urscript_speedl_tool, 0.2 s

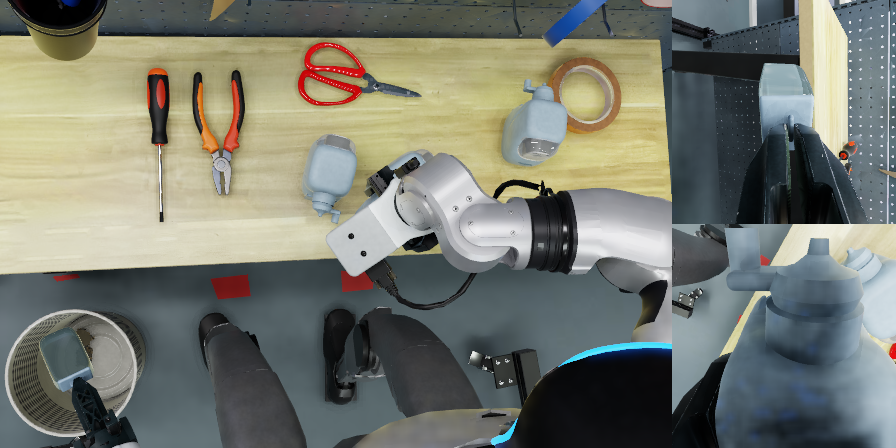R 194 722 82, 0 100 -1, -59 1 81, 60. L -144 848 -110, -46 42 78, -2 -88 47, 3. Camera 876, 18 98 10, 98 -18 0

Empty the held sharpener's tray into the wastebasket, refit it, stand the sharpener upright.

speedl(in_tool([0.000, 0.000, 0.000, 0.00, 0.00, 0.00]), a=5) # right
rq_move(194) # right
speedl(in_tool([0.000, 0.000, 0.000, 0.00, 0.00, 0.00]), a=5) # left
rq_move(255) # left
